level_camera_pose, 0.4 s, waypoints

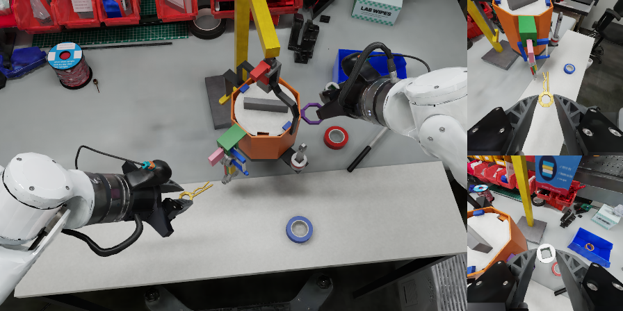R 187 645 456, -28 73 63, 89 -4 45, 26. L -91 705 259, 54 78 32, 55 -4 -83, 24. Camera 899, 0 90 44, 100 0 0
R547661364472573563589496545026 L477676315554578532555496417024

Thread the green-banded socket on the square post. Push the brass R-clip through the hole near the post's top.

R543657349474573563589493545000 L478674316554577534554498416000
